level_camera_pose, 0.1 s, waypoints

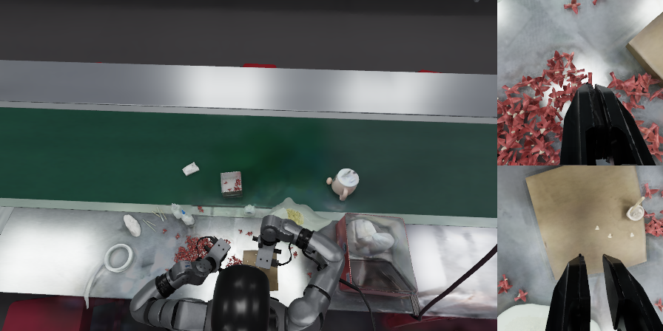R 52 950 171, -9 94 -34, -97 -1 23, 14. L -89 991 191, 41 77 49, 76 1 -65, 2. Camera 1030, 0 87 49, 100 0 0
R513738293491594466403499523014 L478748298541577549576501435002

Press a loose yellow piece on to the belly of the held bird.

R510741288492594466403500523013 L475735310545537581585509449000
